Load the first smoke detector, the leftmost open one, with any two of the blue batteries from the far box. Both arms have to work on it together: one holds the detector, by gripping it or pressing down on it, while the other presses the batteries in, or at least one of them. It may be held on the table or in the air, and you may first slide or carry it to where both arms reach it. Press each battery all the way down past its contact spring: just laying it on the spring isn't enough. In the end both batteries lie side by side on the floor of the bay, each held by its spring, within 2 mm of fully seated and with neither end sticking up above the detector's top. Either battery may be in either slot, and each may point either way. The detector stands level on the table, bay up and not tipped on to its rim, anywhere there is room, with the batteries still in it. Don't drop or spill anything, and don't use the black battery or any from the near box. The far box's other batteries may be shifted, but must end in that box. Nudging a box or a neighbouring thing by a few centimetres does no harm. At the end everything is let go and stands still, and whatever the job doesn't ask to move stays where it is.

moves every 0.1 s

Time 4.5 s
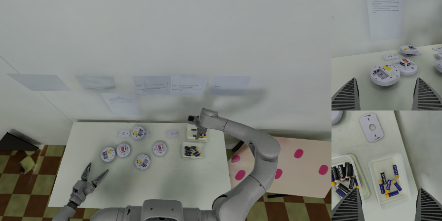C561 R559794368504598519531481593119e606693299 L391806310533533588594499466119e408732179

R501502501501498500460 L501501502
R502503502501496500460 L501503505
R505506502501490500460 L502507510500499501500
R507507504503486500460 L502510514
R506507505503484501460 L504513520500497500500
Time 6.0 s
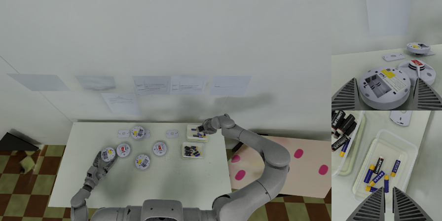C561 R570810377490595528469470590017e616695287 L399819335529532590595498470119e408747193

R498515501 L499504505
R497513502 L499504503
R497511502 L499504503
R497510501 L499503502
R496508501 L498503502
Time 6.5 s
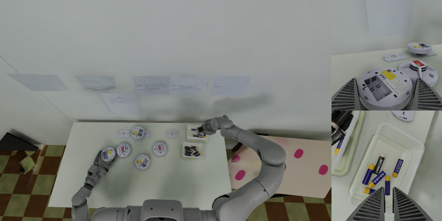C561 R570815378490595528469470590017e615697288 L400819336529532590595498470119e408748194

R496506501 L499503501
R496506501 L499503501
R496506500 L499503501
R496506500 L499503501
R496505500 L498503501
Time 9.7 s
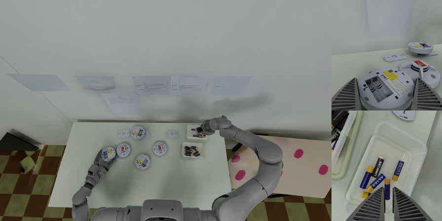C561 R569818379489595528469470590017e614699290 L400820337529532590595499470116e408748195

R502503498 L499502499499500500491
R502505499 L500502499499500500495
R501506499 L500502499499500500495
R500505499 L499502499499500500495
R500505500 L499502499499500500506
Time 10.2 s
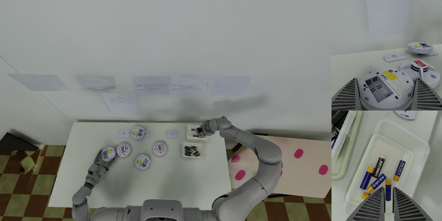C561 R569820379489595528469470590017e613700290 L400820337529532590595499470116e408748195

R501505500 L499502499
R500504500 L499502498
R499504501 L499502498
R499504500 L499502499
R499503499 L499502499
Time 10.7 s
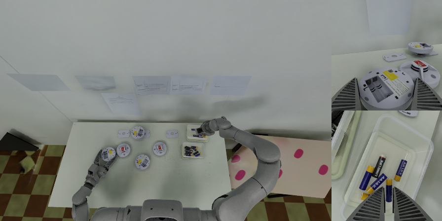C561 R570822379489595528469470590017e613701290 L400820337529532590595499470116e408748195

R499503499 L499502498
R499503500 L499502499
R499503500 L499502499
R499503500 L499502499
R499503500 L499502498
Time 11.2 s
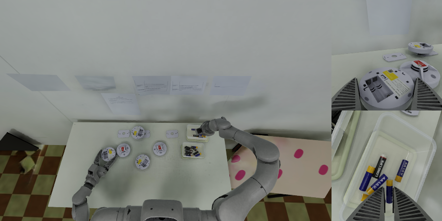C561 R570823380489595528469470590017e613701291 L400820337529532590595499470116e408748195

R499503500 L499502498
R500500500 L500500500
R500500500
hold
hold
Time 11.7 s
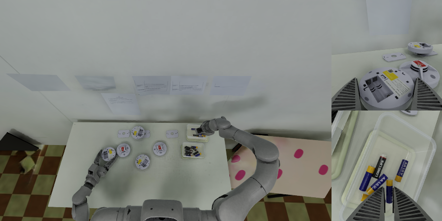C561 R569823380489595529469470590017e612701291 L400820337529533590595498470116e408748195

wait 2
R500501499500500500495 L500493498
R500501499500500500495 L500486496
R500501499500500500493 L504475492501501500500
R500501499500500500494 L508469489
R500501499500500500495 L508475490500502500500
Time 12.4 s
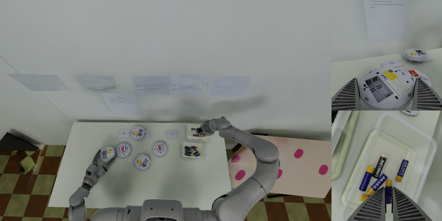C561 R569823380489595528469470590013e612701291 L401809334530532590595499469116e408743189

R500500500500500500495 L517485487500507500500
R500500500500500500506 L528488484500512499500
L521490489500509500500
R500496498 L523495490501510500500
R501491497 L531498486501514500500
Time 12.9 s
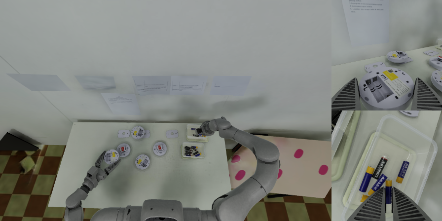C561 R569822379489595528469470590013e613701290 L413805328545532583588499453116e405738187

R502490499 L526500488500512500500
R505481499 L526500488500512500500
R506473495 L532500485500514500500
R506473498 L527500488501512500500
R506472498 L527500488501512500500
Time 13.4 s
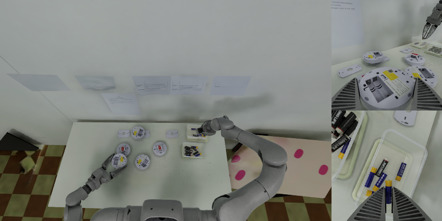C561 R569813376488595527469470590013e616697287 L427806321562532571576498435116e400737190

R506469496 L531500486500514501500
R506473498501500499500 L526500489500512501500
R501479493500500499500 L527500489501513500500e482493513
R496482485499501499500e506499490 L531500486501515500500e478492517
R495484485e505500491 L526500486501513501500
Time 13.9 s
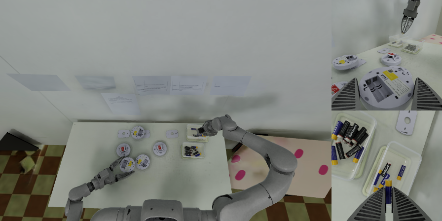C561 R568803371489596526468472591013e619694282 L440806314576532556560498420116e394735195

R490492481498501500500 L526500487500512501500
R486496475497501500500 L528500487500514500500e482493519
R484497474497501500500 L527499488501513500500e479491522
R484498472497501500500 L525499488501513501500
R482499471497501500500 L527499488501513500500
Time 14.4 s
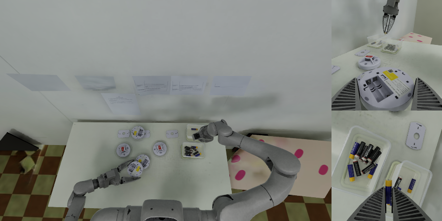C561 R559802357489597521469476592013e620693280 L455807306587533536539498408116e386732205

R483499472497501500500 L527498489501513500500
R483499473497501500500 L526499489501513501500e483492527
R481499472497501500500e499505501 L527499488501513501500e481489532
R481498473e499506502 L525499489501513501500
R483503468496501500500 L527498490501513500500
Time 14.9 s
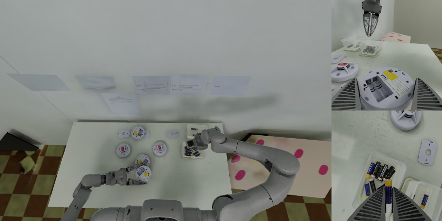C561 R550801344489598517470480593013e620694281 L467807300593533518520498402116e381731216

R482502469496501500500 L529498489502514500500
R483500475497501500500 L525498490502513500500e490496534
R483501472497501500500 L525498491501513500500e489493538
R482501471497501500500 L524499491502514501500
R483501470497500500500 L525497494502513501500
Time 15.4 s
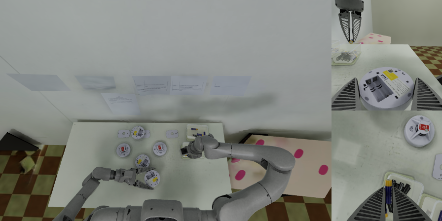C561 R539801328488599511472486595013e617695286 L483808291594533493493498400115e378732232

R483501471497500500500 L526497493502513500500
R482501469497500500500 L527498492501513500500e501504534
R483502470497500500500 L526497493501512500500e501502536
R483503469496501500500 L521498498503511501500
R482503468496501500500 L523500496503511500500
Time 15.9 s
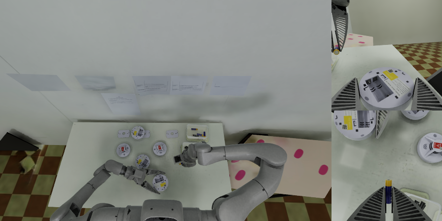C561 R529801314486599506474491596013e612699292 L496809284590533472471498404115e381737245

R483503468496500499500 L525500494502510499500
R484504468496500499500 L521505497501506499500e507506525
R483505467497500500500 L518511497501504500500e505503524
R485505468496500500500 L511511503502502501500
R485508468497499499500e476501519 L512514501
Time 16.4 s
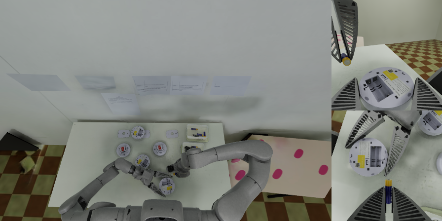C561 R520803297486599499474498597013e602708300 L505813280587534464462498407115e385742254

R482508475499500499500e472499521 L514519497
R484505485 L512514497e506505512
R486507487 L508507500e502499514
R489510484e485498509 L501505506
R490510486e487491510 L501504504
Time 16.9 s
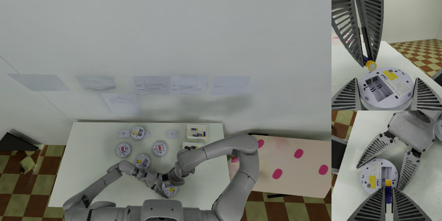C561 R513807287487599498474499597013e592709307 L509819279587533464463498407115e387744257

R491504495 L502503501
R494504497 L501502500e500497509
R496505496e493486506 L500502500e499496510
R496506495e492481507 L497502504
R495502501 L498502503
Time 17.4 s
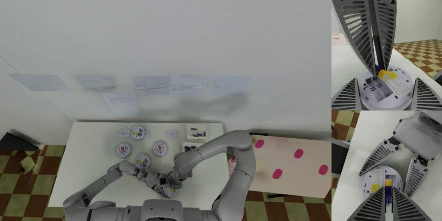C561 R510810283486599498474499597013e588705310 L510820278587533464462499407115e388743259

R497502501 L499502501
R498503499e494485505 L499503501
R499502498e494481505 L499503501e500496508
R497500503 L499503501e499496509
R499503502 L496503503
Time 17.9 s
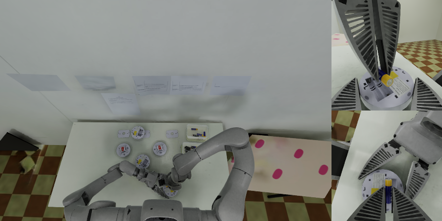C561 R509811283486599498474498597013e585701312 L510820278587533464462499407115e387742261

R500503501 L498502503
R500502501e498491502 L499502502
Re499491502 L499502502500500500506
R499499504 L499502501
R500500504 L499502501
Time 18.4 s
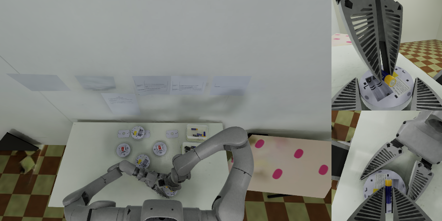C561 R509812282486599498474499597013e584699313 L510820279588532464463499407114e387742261

R501500503 L499502500
R501500503 L499502500
R500500503 L499502500
R500500504 L499502500
R500500504 L499502500
R500500503 L499502500
R500500503 L499502500
R501500503 L499502500
R501500503 L499502500
R501500503 L499502500
R500500503 L499502500
R500500503 L499502500
R500499503 L499502500
R500499503 L499502500
R500500502 L499502500
L499502500
L499502500
L499502500
L499502500
L499502500
L499502500
L499502500500500501514
L499502500500500501507
L499501500501501500505
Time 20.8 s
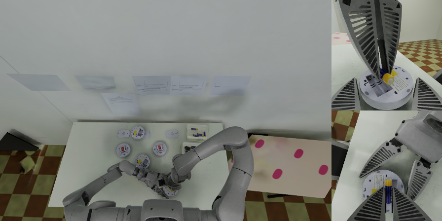C561 R509812282487599498474498597013e584699313 L510821279587533464463499407118e387742261

hold
hold
hold
hold
hold
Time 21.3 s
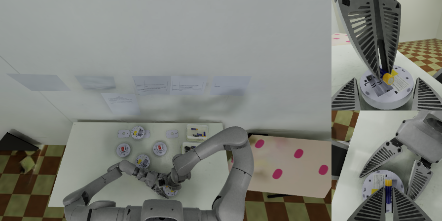C561 R509812283487599498474498597013e584699313 L510820279587533464462500408119e388742261

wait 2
L500500500500500500495
L500500500500500500495
L500500500500500500491
L500500500500500500491
L500500500500500500491
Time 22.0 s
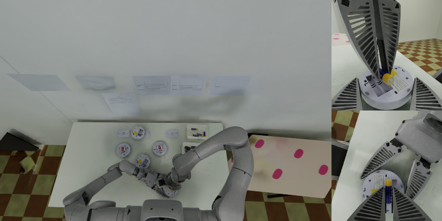C561 R509812283487599498474498597013e584699313 L510820279587533464462500408111e388742262

L500500500500500500495
L500500500500500500495
L500500500500500500495
L500500500500500500506
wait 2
R502501501500502501500
R504503501500504501500
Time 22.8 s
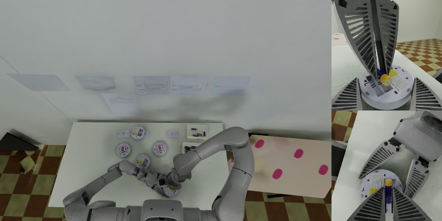C561 R509812283486599499475498597013e585699313 L510820279587533464462500408110e388742262

R504503499499505500500
R502503496499503500500e501498500
R502504495
R500503497
R500504498
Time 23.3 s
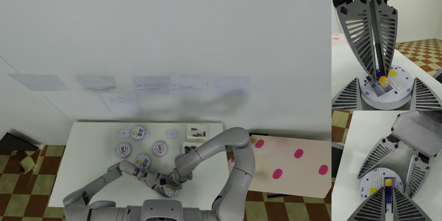C561 R510814284486599500480497598013e586699312 L510820279587533464462500408110e388742262

R500504499
R501504497
R501503496
R501502497
R501501498
R501501498
R501501498
R501501498
R501501498
R501501498
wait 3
R501500498
R502500497
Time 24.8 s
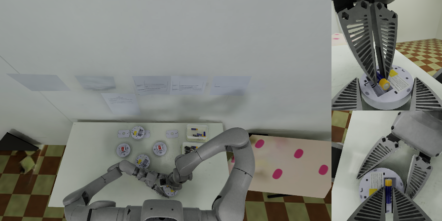C561 R510815283485599500480497598013e587700312 L510820279587533464462500408110e388742262

R502500497
R501500497
R501500497
R501500497
R501500497
R501500497
R501500497
R501500497
R501499496
R501499496
R501499496
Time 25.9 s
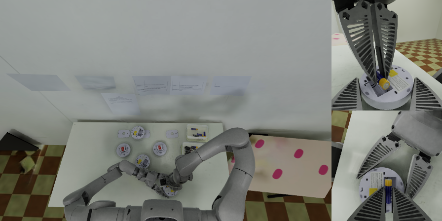C561 R510815283485599500480497598013e587700312 L510820279587533464462500408110e388742262

R501499496
R501499496
R500499498
hold
hold
hold
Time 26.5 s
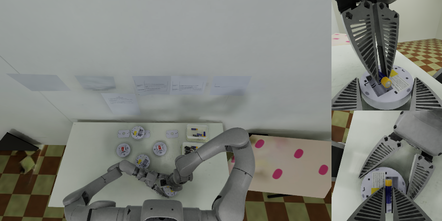C561 R511815282486599500480498598013e587700312 L510820279587533464462500408110e388742262

R499500500500500500514
R499500499500500500508
R499500500
R499500501
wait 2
R498498501500499498500
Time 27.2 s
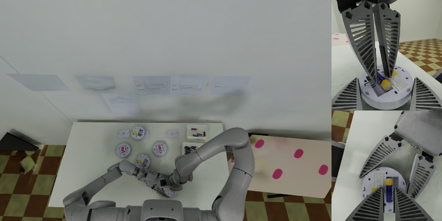C561 R511815282486599499479498598021e585700312 L510820279587533464462500408110e388742262

R497497501500499497500
R495495504502498494500
R495493505503497491500
R494494506503496493500
R495496506503497495500
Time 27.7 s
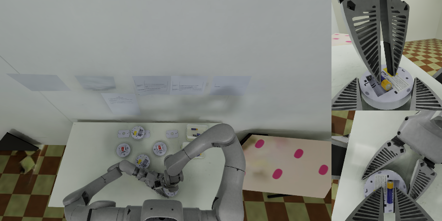C561 R509813281497600500477500597021e571696317 L510820279587533464462500408110e388742262

R498497505502498497500e483489503
R498498505e493491501
R499499504
R499500504
R499500503
R499500503
R499500503
R499500503
R499500503
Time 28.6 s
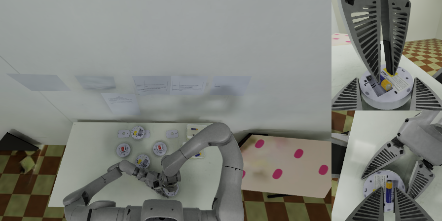C561 R508812282499600501475499597021e567694318 L510820279587533464462500408110e388742262

R499501503
R500501502
hold
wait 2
R499500502501501501495
R499500502501501501495
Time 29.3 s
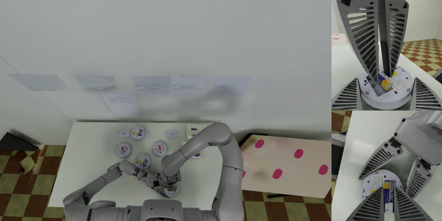C561 R508812283498600502476498597017e567694318 L510820279587533464462500408110e388742262

R500502501500500500492
R501505500500500500492
R501505500500500500494
R500505498499500500495
R499505498499500500495
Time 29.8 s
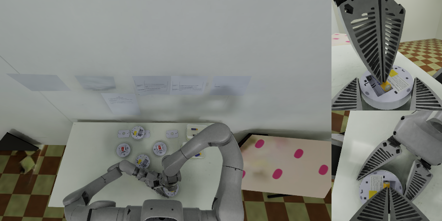C561 R508814283498600502476498597000e567695318 L510820279587533464462500408110e388742262

R500505498e498500500
R501505499e498500500
R500504500
R500504500501500500506
R500504499
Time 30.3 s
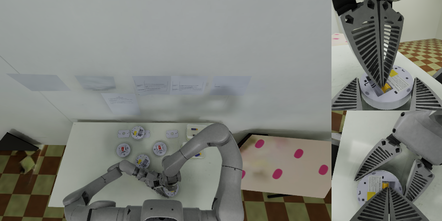C561 R508816284498600503476497597000e567695318 L510820279587533464462500408110e388742262

R500503497
R500503497
R501504497
R501504497
R501504496
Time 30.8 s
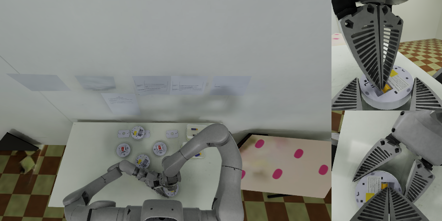C561 R508817284498600503476496597000e567696318 L510820279587533464462500408110e388742262

R501503495
R501502495
R501501495
R501501495
R501501495
R501501495
R501501495
R501501495
R503494497498500500517
R504488500498500500517
R510475508499501500512
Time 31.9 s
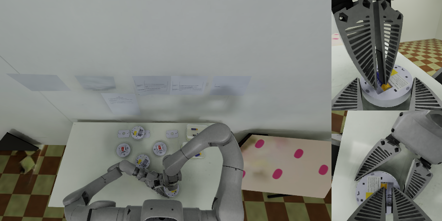C561 R508814284497600501476498597013e570694317 L510820278587533464462500408107e388742262

R515467520 L500500501500499500506
R519475528500503500500
R520487534501504501500
R520492529501505501500
R520494528500505501500e531486487
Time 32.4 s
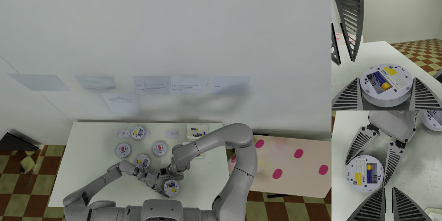C561 R518806297496600501482498598014e585687313 L510820279587533464462500407107e387742261

R521497530500505501500e530485485
R518496533500505502500
R511497521500504502500
R512497520500504501500
R516498526500504501500e519492487
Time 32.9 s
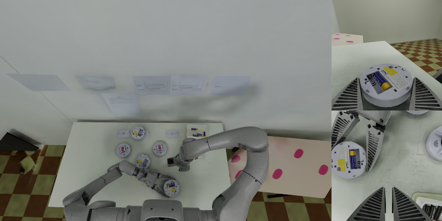C561 R525805308494600501487498599014e596684307 L510820279587533464462500407107e387742261

R519498532501506502500
R510497521501504502500
R511497520500504502500
R516498527500504502500
R519497533500506502500
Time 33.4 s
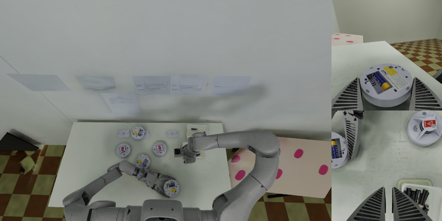C561 R535805321492600502496498600014e605682299 L510820279587533464462500407107e387742261

R512497523500504501500
R512497523501504501500
R516498527501504502500
R519497532500505502500
R511497521500504501500
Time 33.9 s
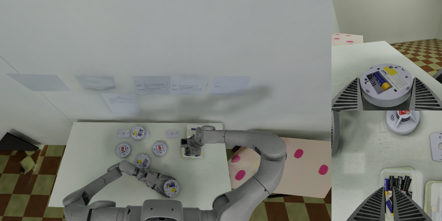C561 R543804334490599502503498600014e609681295 L510820279587533464462500407107e387742261

R512498521501504501500e505505495
R516498526500504502500e507507494
R518499531500505502500
R510500518500503501500
R512501517499503501500
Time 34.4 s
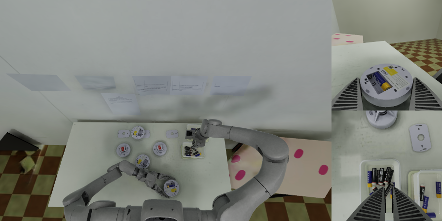C561 R550803345488599504509497600014e611682293 L510820279587533464462500407107e387742261

R517501524499504502500
R520501530500505502500
R514501518500504501500
R514502518499504501500
R517502524499504501500
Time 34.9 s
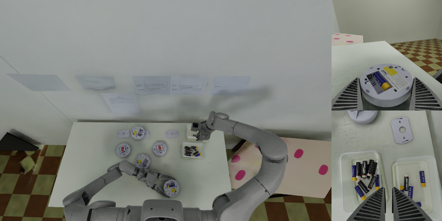C561 R557803356485599504515498599014e611684293 L510820279587533464462500407107e387742261

R519502529500504501500e498514504
R517507528500503501500e496517505
R518515524499503501500
R512512516
R505516510
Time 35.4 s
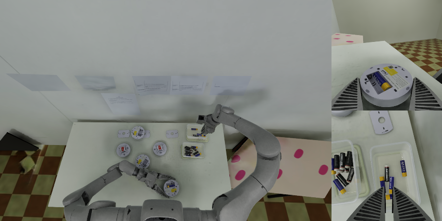C561 R567806369485599505521498598014e609690296 L510820279587533464462500407107e387742261

R503520507
R502518504
R499515502
R498514501
R498513500
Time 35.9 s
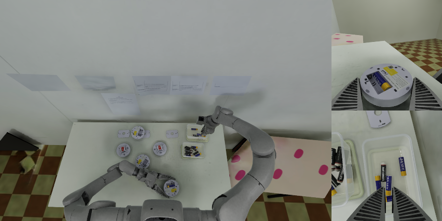C561 R568814371485599505521498598014e607694298 L510820279587533464462500407107e387742261

R498510500
R498508500
R498507500
R498507501
R498506501
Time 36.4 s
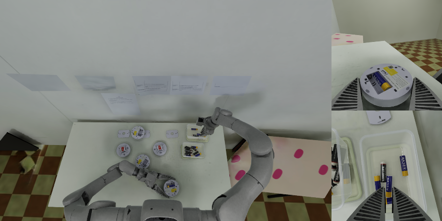C561 R568817371485599505521498598014e606696299 L510820279587533464462500407107e387742261

R498506501
R498505501
R498503500
R498501500
R498501501
R498501500
R498500500
R498500501
R498500501e501505499
